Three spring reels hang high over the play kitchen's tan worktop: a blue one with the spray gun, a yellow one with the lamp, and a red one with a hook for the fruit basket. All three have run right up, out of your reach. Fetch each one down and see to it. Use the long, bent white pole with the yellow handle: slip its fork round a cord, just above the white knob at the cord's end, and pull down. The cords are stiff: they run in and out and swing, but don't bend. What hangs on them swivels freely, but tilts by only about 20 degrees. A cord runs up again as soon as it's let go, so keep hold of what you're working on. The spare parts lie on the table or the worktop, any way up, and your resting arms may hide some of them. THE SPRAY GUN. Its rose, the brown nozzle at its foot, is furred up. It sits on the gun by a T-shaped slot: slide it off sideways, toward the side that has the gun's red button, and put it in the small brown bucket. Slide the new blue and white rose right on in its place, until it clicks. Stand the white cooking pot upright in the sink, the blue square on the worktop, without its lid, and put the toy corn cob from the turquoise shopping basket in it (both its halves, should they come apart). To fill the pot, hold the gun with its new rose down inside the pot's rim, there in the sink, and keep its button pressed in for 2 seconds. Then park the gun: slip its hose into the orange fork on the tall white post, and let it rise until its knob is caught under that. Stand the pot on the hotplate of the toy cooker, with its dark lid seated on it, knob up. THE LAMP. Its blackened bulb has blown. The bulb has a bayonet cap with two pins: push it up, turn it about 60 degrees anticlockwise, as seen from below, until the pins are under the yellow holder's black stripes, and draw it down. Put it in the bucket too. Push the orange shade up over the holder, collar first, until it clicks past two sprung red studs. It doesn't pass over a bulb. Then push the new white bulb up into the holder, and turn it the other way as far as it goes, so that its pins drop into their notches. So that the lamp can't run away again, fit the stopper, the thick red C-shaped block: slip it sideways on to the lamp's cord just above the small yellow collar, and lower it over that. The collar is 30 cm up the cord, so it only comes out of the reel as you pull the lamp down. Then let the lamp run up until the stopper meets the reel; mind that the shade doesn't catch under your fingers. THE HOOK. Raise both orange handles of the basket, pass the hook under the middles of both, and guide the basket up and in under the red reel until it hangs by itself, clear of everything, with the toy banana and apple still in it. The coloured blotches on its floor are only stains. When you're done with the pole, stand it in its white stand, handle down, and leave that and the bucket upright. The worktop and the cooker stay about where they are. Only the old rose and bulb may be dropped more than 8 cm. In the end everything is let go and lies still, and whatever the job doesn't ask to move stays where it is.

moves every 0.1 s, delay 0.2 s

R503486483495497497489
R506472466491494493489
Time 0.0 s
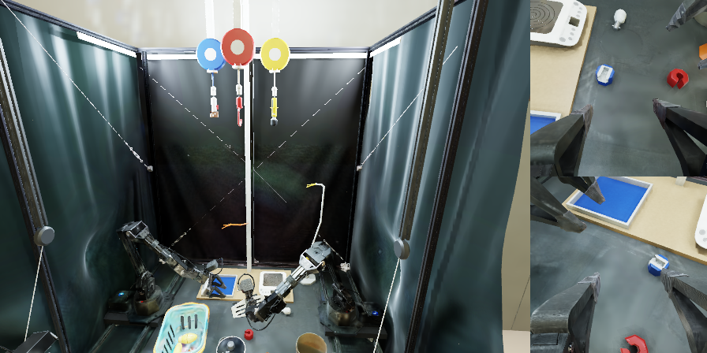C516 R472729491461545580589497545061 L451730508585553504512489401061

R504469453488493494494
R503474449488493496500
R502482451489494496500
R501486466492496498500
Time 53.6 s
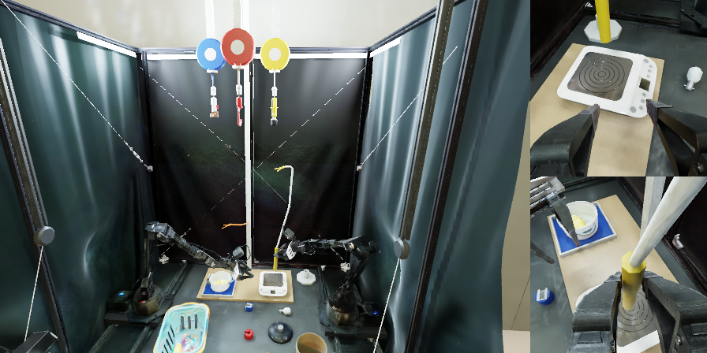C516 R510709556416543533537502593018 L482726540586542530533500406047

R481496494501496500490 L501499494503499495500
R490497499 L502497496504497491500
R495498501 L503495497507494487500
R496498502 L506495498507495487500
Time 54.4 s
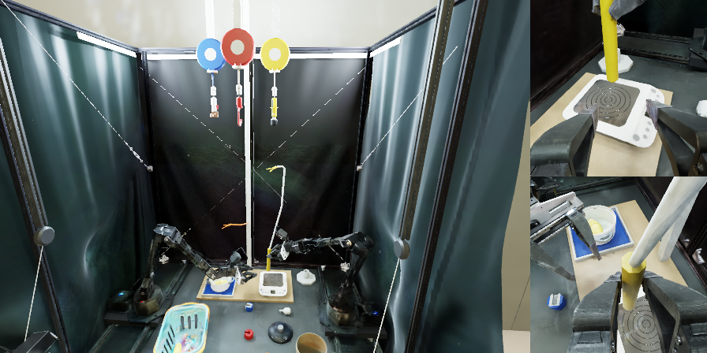C516 R501708553413543526529501596018 L486725541589519542543500410047

L508495500503499495500
L507496500503499495500
L505495498502500497500
L502496496
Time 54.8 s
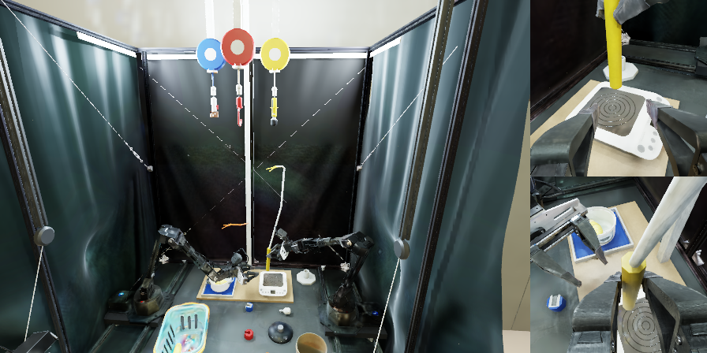C516 R501708553413543526529501596018 L488724543588513545546501411047

L501496495
L501496495
L501496495
L501497495
L501496496
L501497497
L500497498
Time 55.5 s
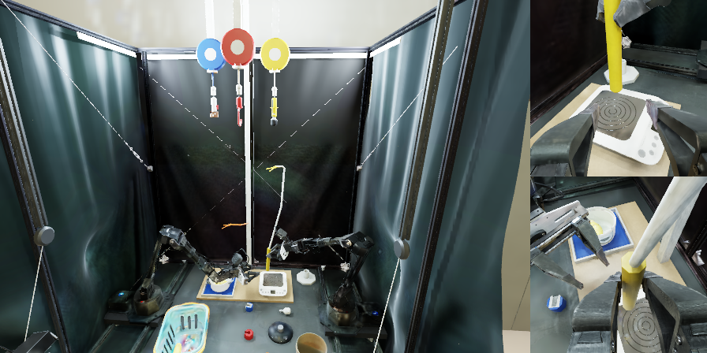C516 R500708553413542526529501596018 L489724543588511546546501411047

L500497499
L500497499
L500497500
hold
hold
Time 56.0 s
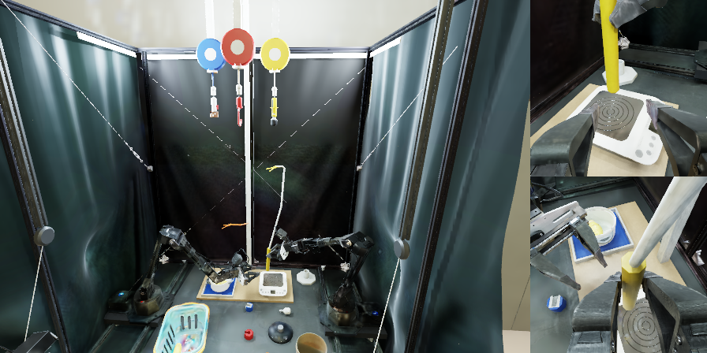C516 R500708553413542526529501596018 L489724542589511545545500411047

hold
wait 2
L510499511
L520499519501501502500
L520502523
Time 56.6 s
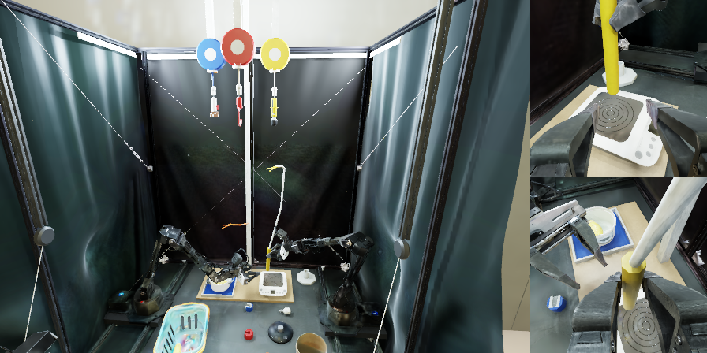C516 R500708553413542526529501596018 L490723542589510545545500411047

L518506524500499503500
L517508520
L517508516
L514508514
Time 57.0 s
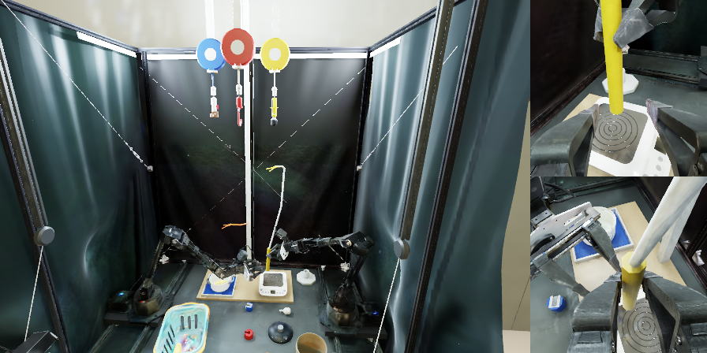C516 R500708553413542526529501596018 L497721547589510544544501410047

L511507514
L509507512
L507507512
L507508512
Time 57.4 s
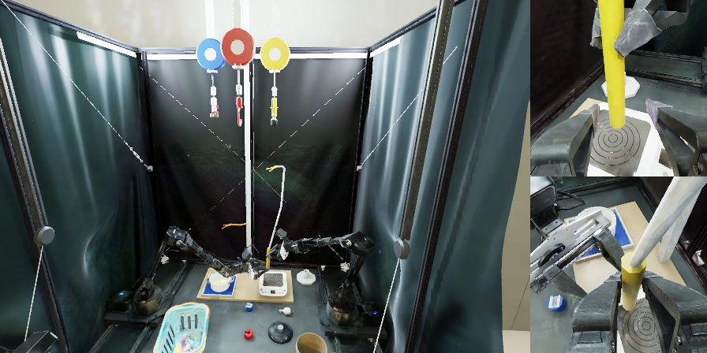C516 R500708553413542526529501596018 L502722549589511543544501410047

L507507511
L507507511
L504506509
L501505508
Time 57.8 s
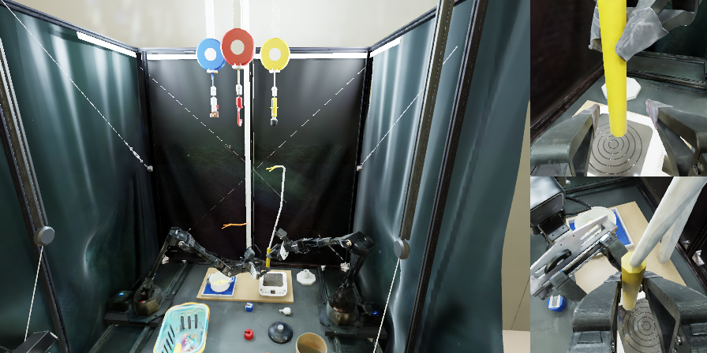C516 R500708553413542526529501596018 L505722551589511543544501410047

L500505507
L500505507500499502460
L499506507500499502460
L499505507500499501468
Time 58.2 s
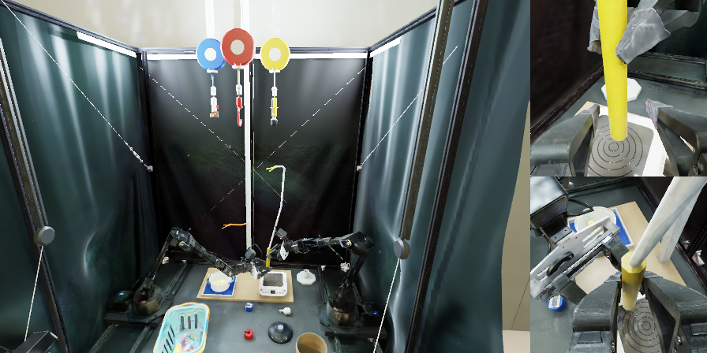C516 R500708553413542526529501596018 L506722551589511543543501410040

L501505502500500501484
L501505501500500501485
L500504500500500501485
L500503500
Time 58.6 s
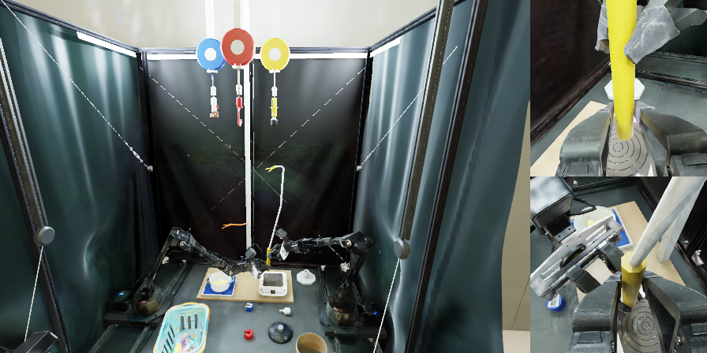C516 R501708553414543527529500596018 L506723553589511544544502410016

L500504500
L500504499
L500503500
L499503500
L499504499
L499503500
L499504499
L499504499
L500503500
L500503500
L500503500
L500503500
L500503499
L499504499
L500504499
L500503499
R500499500500499501538 L500503499
R500500499500499501538 L500503500
R500501500501500500531 L499502500
R502503504502501498511 L499497500
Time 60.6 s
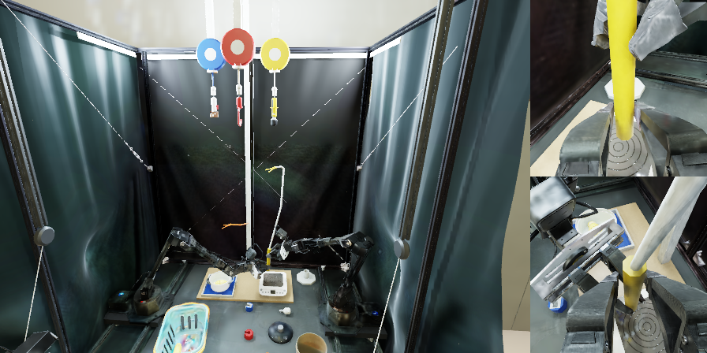C516 R500707552413541526529502596034 L506724553589512544544502410016

R503503504 L500496499
R503502503 L500496499
R502501503 L499496500
R501501502 L500496499
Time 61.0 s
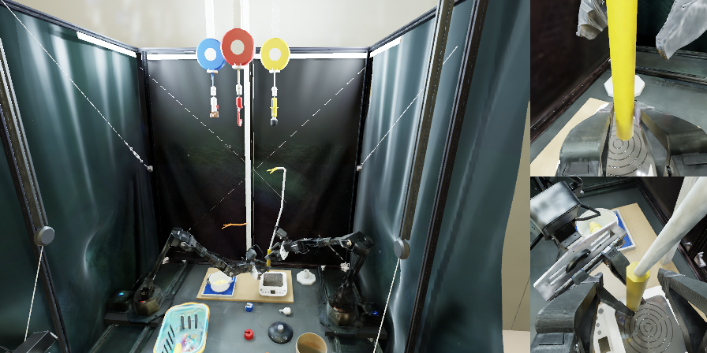C516 R500708552413542526529501596055 L506725553589513544544503410016

R501501502 L500497500
L500498500
L500498500
L500497499
L500498500
L500498500
L500498500
L500498500
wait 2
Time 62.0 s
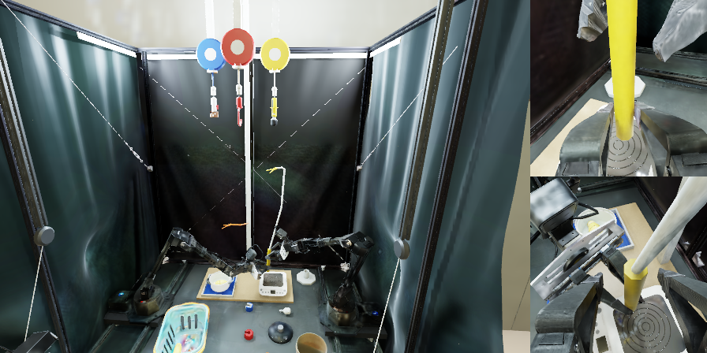C516 R500708553413542526529500596055 L506724553589512544544502410016

hold
R513494496
R526488493
R525487493
R528488492
R531488490
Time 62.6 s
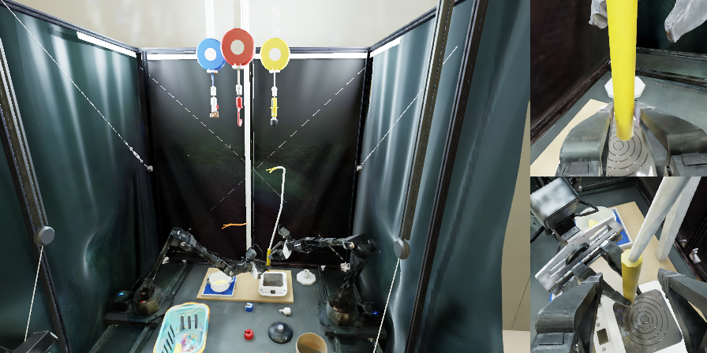C516 R505705552413542527529500596055 L506724553589512544544502410016

R526490492
R514496495 L496491494500492500490
R505501496 L492484487500485500490
R502502497 L491476479499481499490
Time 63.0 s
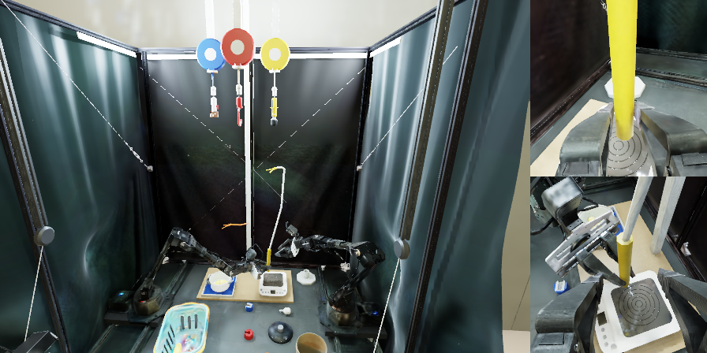C516 R514701550413542527530500596055 L505724554588512546546503411016

R501502497 L492474475499479498490
R501503498 L490470481499478497490
R501502499 L488469485499477497490
R501502499 L487466487499477497490
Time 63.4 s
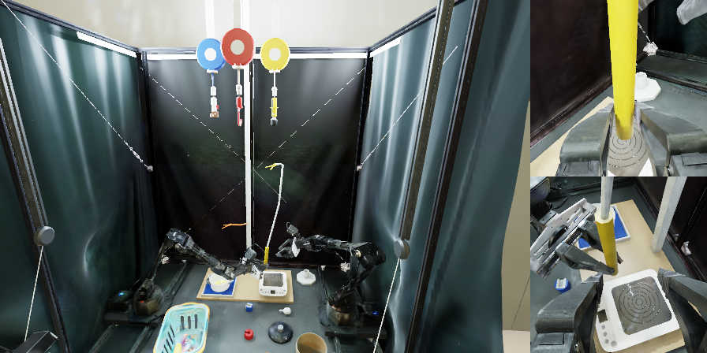C516 R515701549413542526529499596055 L501717548575512565565505424016

L486464487499477497490
L485463489499477497490
L484463490500478498490
L492478494500486499490
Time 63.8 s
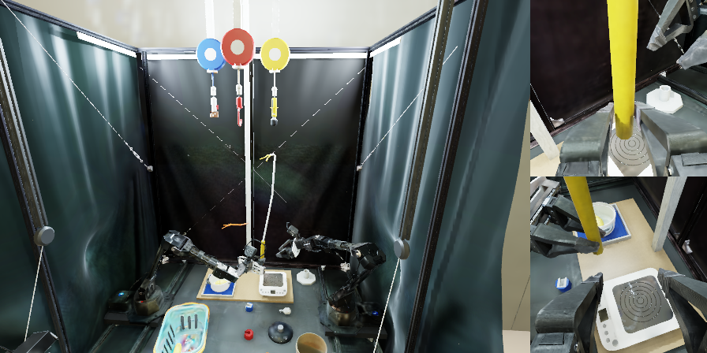C516 R515701549413542526529500596055 L496705545554510584584504446016

L492480496500487500490
L490477498500485501490
L492479498501487501490
L492477499501488500490
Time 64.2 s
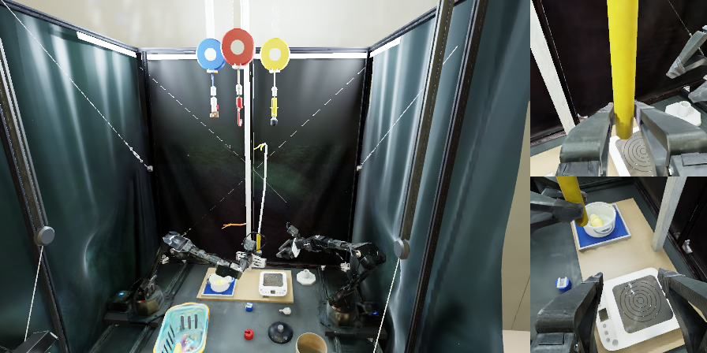C516 R515701549413542526529500596055 L490693544535509593594502465016

L490473501501487501490
L490472502501487500490
L490472505501487500490
L489471509502487500490
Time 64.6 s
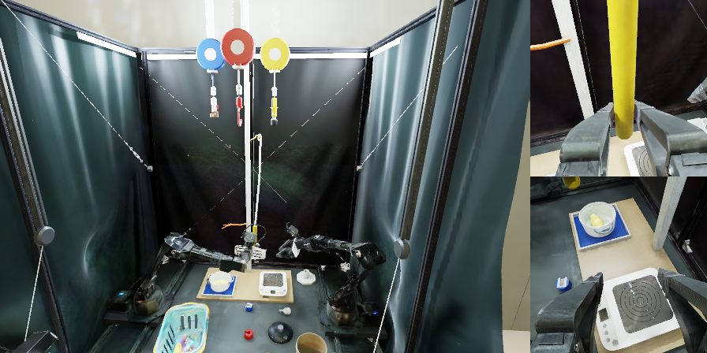C516 R515701549413542526529500596055 L485683544518509598598502482016

L487469513502487500490
L491479512502491500490
L491479515502492501490
L489476518502491501490
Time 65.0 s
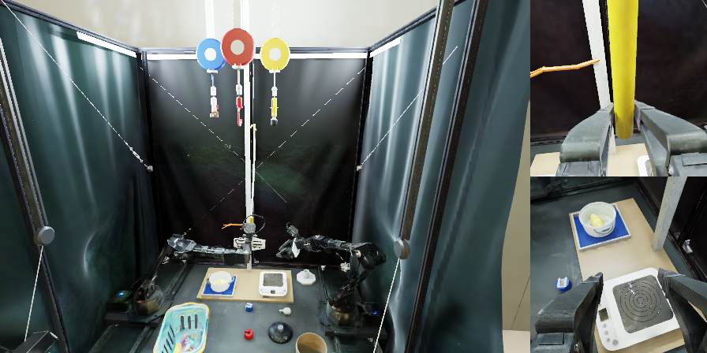C516 R515701549413542526529500596055 L480672546503508600600501497016

L487470521502490500490
L491478517502493500490
L491480517503494501490
L490477520503495501490
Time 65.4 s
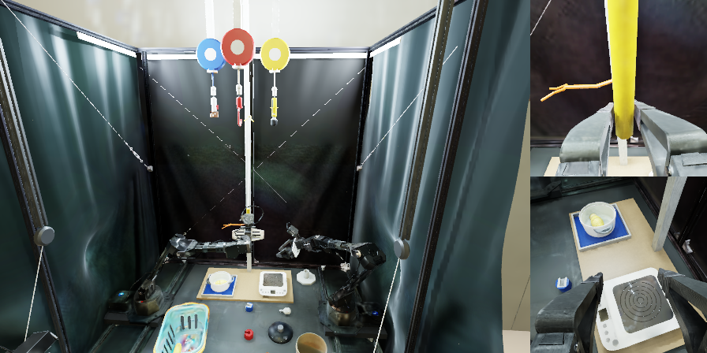C516 R515701549413542526529500596055 L476662551493508599600501507016

L487471524503494501490
L491479519502495501490
L491480520502496500490
L490478522502497501490
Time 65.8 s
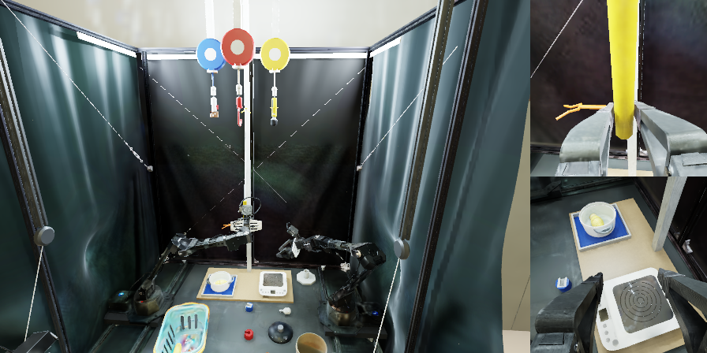C516 R515701549413542526529500596055 L471653557486507599599501514016

L487473526503497501490
L491481522503498501490
L490481522503499500490
L487475523
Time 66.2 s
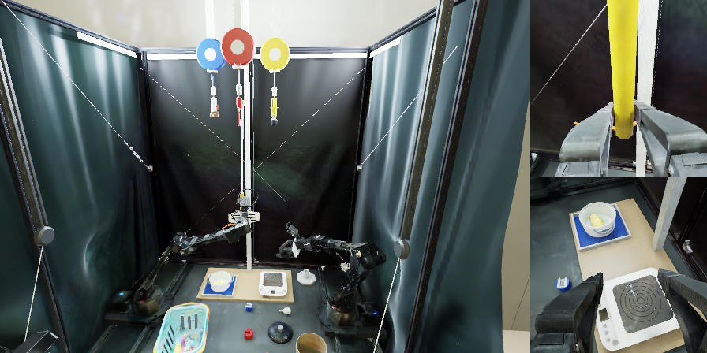C516 R515701549413542526529500596055 L467646563482507598598501518016

L482468527
L484473522
L483475523503502499490
L483474524503504500490
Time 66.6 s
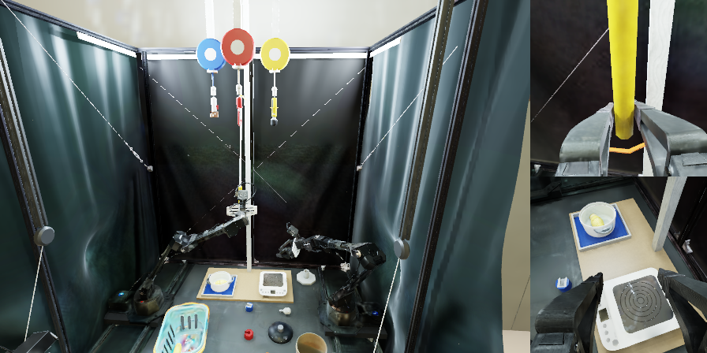C516 R515701549413542526529500596055 L463639571482506598598502518016

L479471528502505500490
L485481523502503500490
L484482522502504501490
L483482522502506502490
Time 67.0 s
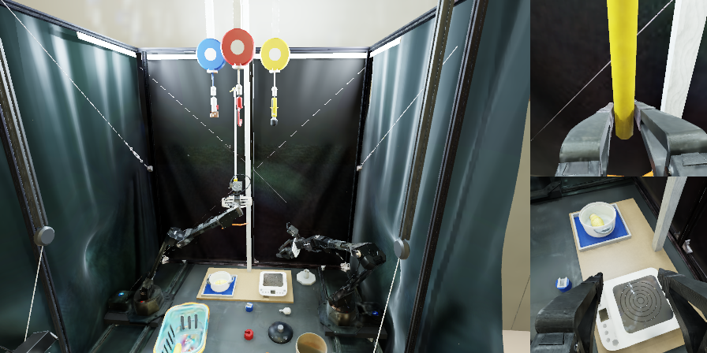C516 R515701549413542526529500596055 L457631578486505599599500514016

L480480524502507501490
L483483521502505501490
L485490514502505502490
L487496508501506502490
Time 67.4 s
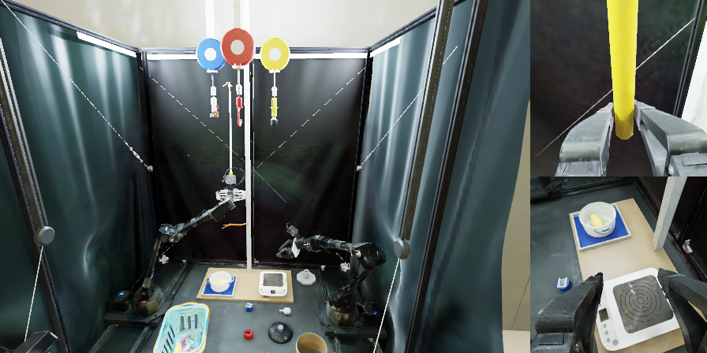C516 R515701549413542526529500596055 L450624585492504600600499508016

L487497506501506501490
L489497506502505501490
L492500507502504502490
L494500506501503501490
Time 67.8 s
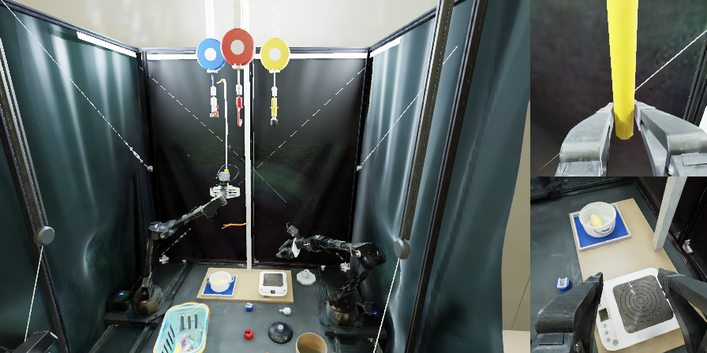C516 R515701549413542526529500596055 L444622587498504600600499502016

L496500506501502501490
L496501506501502501490
L497502506501503502490
L498501506501503502490
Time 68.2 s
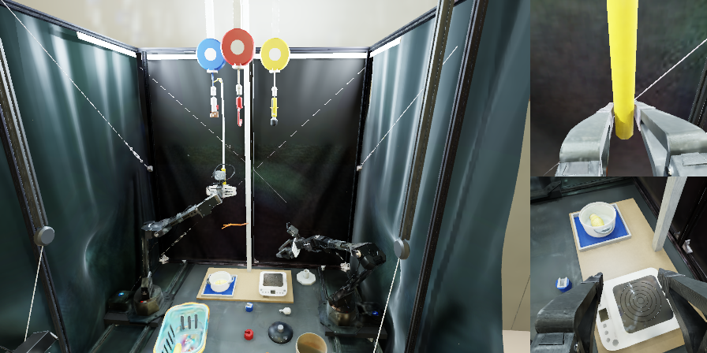C516 R515701549413542526529500596055 L441621588502504600600499498016

L501501506
L504503506
L505504505
L505504505
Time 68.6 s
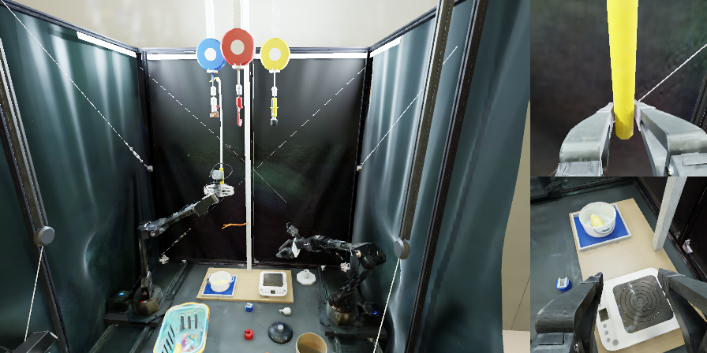C516 R515701549413542526529500596055 L439620588505504600600499495016

L505503505
L505503505
L505503504
L505504503
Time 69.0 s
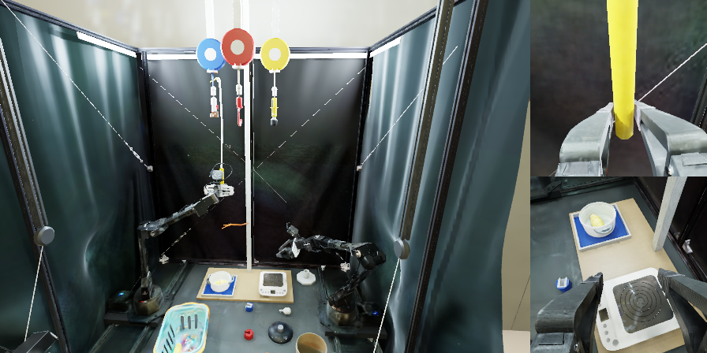C516 R515701549413542526529500596055 L439620588505504600600499495016

L504503502
L503502501
hold
hold
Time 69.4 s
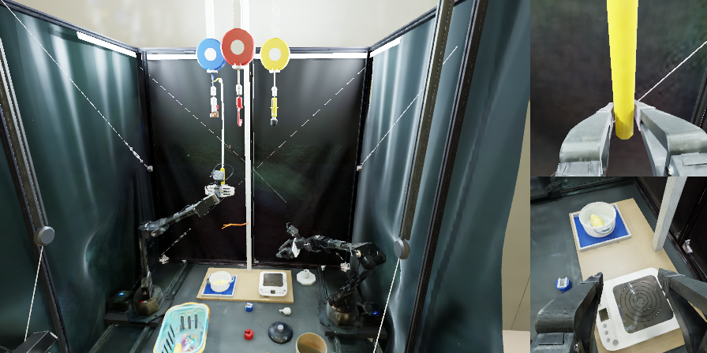C516 R515701549413542526529500596055 L440621589505503600600500495016

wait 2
R491487498500498502493 L498501489500499499490
R483474497501495503493 L496501477
R481470498502494503495 L497500473
R471479498502494503500 L499497469501502498490
